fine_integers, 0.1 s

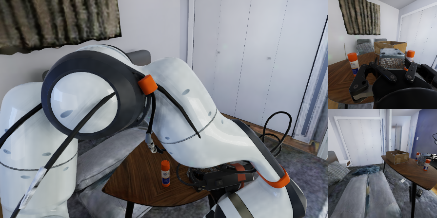R 471 -117 81, 65 76 0, 76 -65 0, 88. Camera -59 -337 570, 72 52 -45, 58 -82 -2
47113,-11685,8147,-17090,-7863,-17058,8760

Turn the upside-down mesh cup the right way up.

47051,-11865,8128,-17113,-7860,-17149,8760
